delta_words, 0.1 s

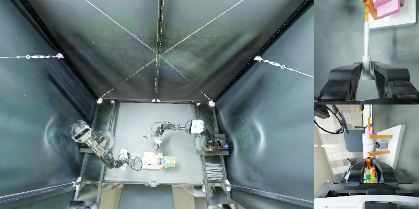R 24 1139 110, -26 30 -92, 5 95 30, 18. L -185 1143 91, 38 86 34, -4 38 -92, 14. Camera 1252, 3 90 43, 100 -3 0

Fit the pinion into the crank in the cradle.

R down 3 near 7 tipaway 1 close 18 L right 4 away 1 tipaway 1 close 14
